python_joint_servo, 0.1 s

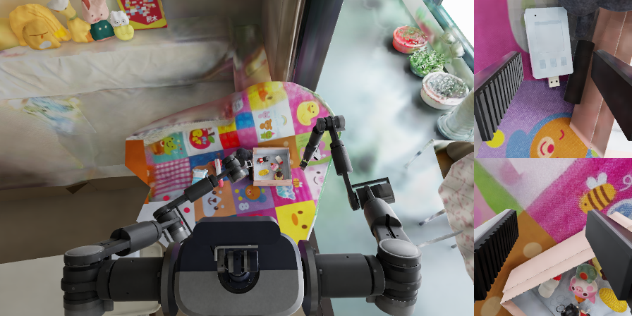R joints -47 77 73 -60 22 100 131, 591 -333 111, 0 1 -100, -84 55 1, 51. L joints -118 -110 145 -57 0 70 -76, 591 -17 71, 35 -18 -92, 24 -93 27, 52. Camera -98 -9 1417, 49 1 -87, -1 -100 -2
right.servo_j([-0.825, 1.339, 1.276, -1.051, 0.378, 1.740, 2.287])
right.gripper.move(0.051)
left.servo_j([-2.066, -1.927, 2.531, -1.000, -0.005, 1.221, -1.324])
left.gripper.move(0.052)

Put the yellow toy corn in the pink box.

right.servo_j([-0.826, 1.335, 1.277, -1.050, 0.381, 1.738, 2.281])
right.gripper.move(0.053)
left.servo_j([-2.089, -1.919, 2.567, -0.948, -0.025, 1.184, -1.346])
left.gripper.move(0.054)
